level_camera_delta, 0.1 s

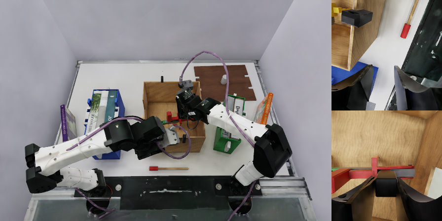R 90 809 478, -14 75 64, 98 1 21, 26. L -69 743 272, 33 91 24, 27 15 -95, 34. Camera 944, 0 86 51, 100 0 0

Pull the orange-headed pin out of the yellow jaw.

R500500500500500500474 L508480507505499490499
